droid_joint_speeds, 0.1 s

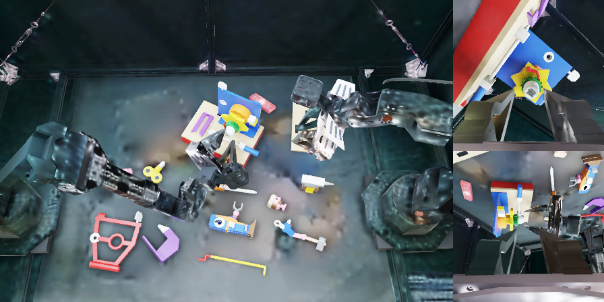R joints -20 -33 40 1 45 4, 100 -182 225, 20 57 -79, -92 38 4, 31. L joints -4 40 14 -71 -76 85, 159 -36 97, 88 -48 -3, 32 54 78, 39. Camera -313 -21 961, 45 -1 -89, -1 -100 1

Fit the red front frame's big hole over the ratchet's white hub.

[-0.07, 0.11, -0.03, 0.19, 0.01, 0.25, 0.41, -0.04, -0.14, 0.16, 0.05, 0.22, -0.32, 0.28]
